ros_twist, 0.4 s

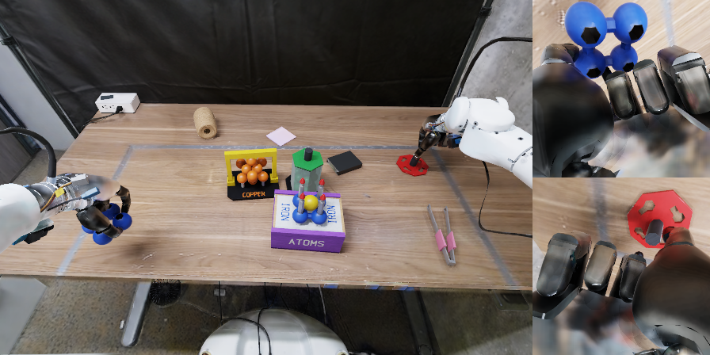R 670 -430 61, 0 1 -100, -84 55 1, 38, tips -24 -136 242, -22 -187 243, -3 -138 146, 20 -138 142, 36 -148 131. L 365 341 136, 0 0 -100, 99 17 0, 35, tips -31 145 230, -32 190 231, -6 148 137, 11 154 131, 27 162 117. Camera 30 23 631, 68 1 -73, 1 -100 -1

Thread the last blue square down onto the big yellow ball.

right_twist: {linear: {x: -0.001, y: -0.001, z: 0.000}, angular: {x: 0.00, y: 0.00, z: 0.00}}
right_gripper: {position: 0.041}
right_thumb: {thumb_x: 0.000, thumb_y: 0.000, thumb_z: 0.000}
right_index: {index_x: 0.000, index_y: 0.000, index_z: 0.000}
right_middle: {middle_x: 0.000, middle_y: 0.000, middle_z: 0.000}
right_ring: {ring_x: 0.000, ring_y: 0.000, ring_z: 0.000}
right_little: {little_x: 0.000, little_y: 0.000, little_z: 0.000}
left_twist: {linear: {x: 0.012, y: -0.112, z: 0.029}, angular: {x: -0.02, y: -0.01, z: -0.03}}
left_gripper: {position: 0.021}
left_thumb: {thumb_x: 0.000, thumb_y: 0.000, thumb_z: 0.000}
left_index: {index_x: 0.000, index_y: 0.000, index_z: 0.000}
left_middle: {middle_x: 0.000, middle_y: 0.000, middle_z: 0.000}
left_ring: {ring_x: 0.000, ring_y: 0.000, ring_z: 0.000}
left_little: {little_x: 0.000, little_y: 0.000, little_z: 0.000}
